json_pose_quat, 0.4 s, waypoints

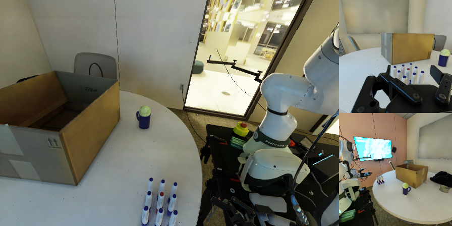R 326 373 191, 94 -35 2, -35 -94 1, 88. Camera 445 532 553, 4 -85 -53, -98 -13 14
{"arm": {"position": [0.326, 0.373, 0.191], "rotation": [0.128, 0.690, -0.121, 0.702], "gripper": 0.088}}

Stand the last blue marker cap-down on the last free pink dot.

{"arm": {"position": [0.328, 0.374, 0.189], "rotation": [0.128, 0.691, -0.122, 0.701]}}
